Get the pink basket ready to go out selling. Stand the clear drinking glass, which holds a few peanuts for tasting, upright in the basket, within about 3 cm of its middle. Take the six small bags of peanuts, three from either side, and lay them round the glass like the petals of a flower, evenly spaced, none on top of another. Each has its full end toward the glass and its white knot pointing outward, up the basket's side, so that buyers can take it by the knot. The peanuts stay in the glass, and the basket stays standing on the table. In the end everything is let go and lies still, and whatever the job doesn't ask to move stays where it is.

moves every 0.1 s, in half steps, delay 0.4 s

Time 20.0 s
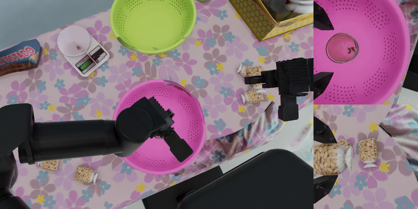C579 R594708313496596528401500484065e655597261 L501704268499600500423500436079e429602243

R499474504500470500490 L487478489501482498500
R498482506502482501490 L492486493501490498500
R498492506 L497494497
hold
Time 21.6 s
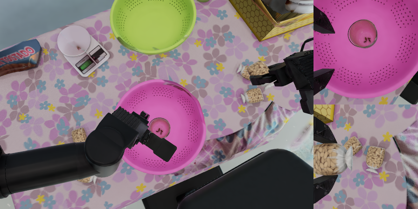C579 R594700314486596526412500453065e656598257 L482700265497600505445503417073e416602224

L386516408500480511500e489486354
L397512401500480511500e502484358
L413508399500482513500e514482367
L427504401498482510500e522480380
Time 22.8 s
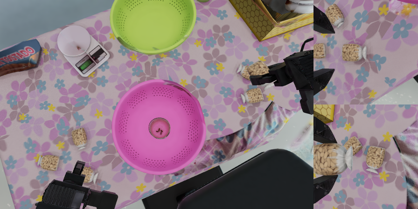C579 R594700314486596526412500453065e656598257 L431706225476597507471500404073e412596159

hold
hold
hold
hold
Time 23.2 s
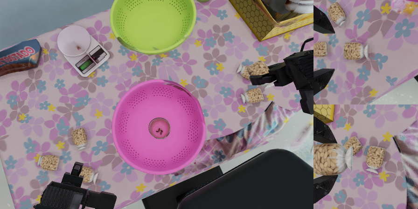C579 R594700314486596526412500453065e656598257 L431706224475597507472500404073e413596157

R500498500498498499490e499498504
R504498501498496495490e496490516
R509498505497492490490e491480531
R512498509497488486490e486472546
R511496510494486481490e476466561
R506494513494482476490e465462574
R495494515492478476490e452462585
R483494513492476476490e440462591
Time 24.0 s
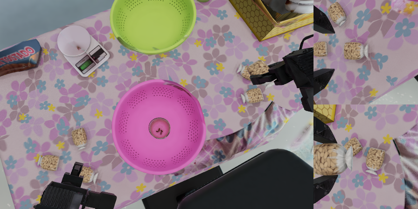C579 R594700315489596524414503450065e655596261 L430706224475597507472500404073e413595157

R473492516492472474490e426462594
R455492512492468474490e410470595
R438496501492466476490e397480592
R421502489491464478490e384490586
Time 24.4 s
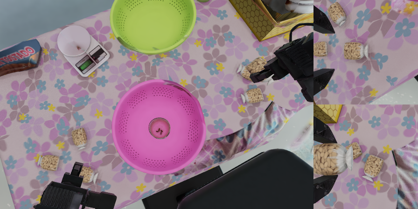C579 R594698317500598519422512439065e647589276 L430706224475597507472500404073e413595157

R408506478488464479490e372500577
R395510462487462483490e364510566
R387512449488462485490e360518552
R385514431486462486490e359524537
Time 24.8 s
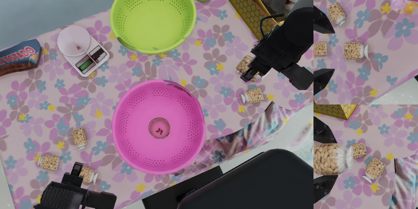C579 R584697318513598515439520423065e629584293 L430706224475597507472500404073e413595157

R384516416484462490490e360530522
R388514404486464493490e367534510
R397512395486466493490e375536498
R408510395485470495490e388536487
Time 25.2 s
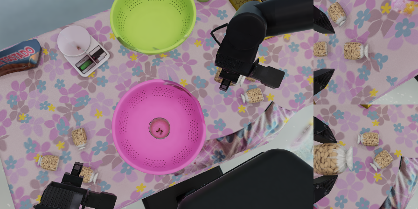C579 R563698310522597511463518409065e603585305 L430706224475597507472500404073e413595157

R420506397486472497490e402532482
R436502407488476498490e418528479
R448500420488480498490e433524478
R464500440492486499490e453518483
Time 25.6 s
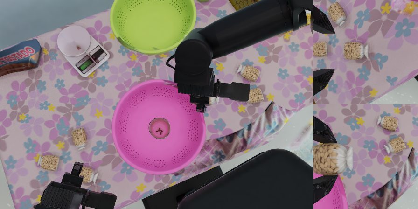C579 R542700291525597506486510401065e578591307 L430706224475597507472500404073e413595157

R479500465496492501490e472510490
R493500485e489504496
R498500495
hold
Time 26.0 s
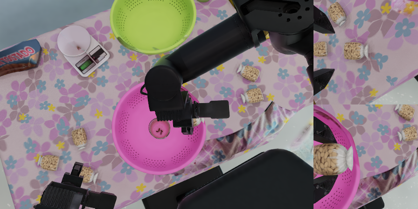C579 R530701275526597502500502400065e563596304 L430706224475597507472500404073e413595157

hold
hold
R499510497 L500510500
R499522497 L500522500
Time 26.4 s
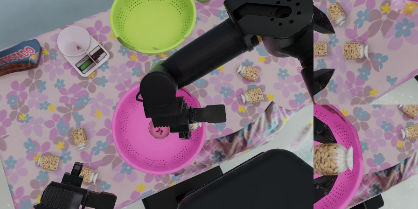C579 R528701271525597501504501400065e560597303 L430706224475597507472500404073e413595157

R501528498 L499530497
R503528497 L499532496
R503526499e506542494 L499532497
R503528497e509544493 L501530498
R502530494 L501530498
R503528497 L499532496500502500500
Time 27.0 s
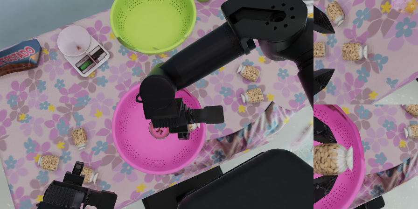C579 R527705271525597501504501400065e560601302 L430709225475596507472500404073e412597161

R503526499 L499532496
R501526498 L499532496
R501526498 L501530498
R501526498e502532488 L499530497
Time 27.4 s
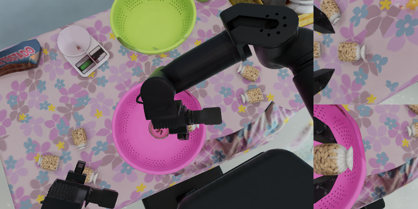C579 R528710271525597502504501400065e560607301 L430715225475596508472500404073e410598166

R501526496e502534488 L499530496
R500528494 L499532496
R501528498 L499532496
R501528498 L499532496
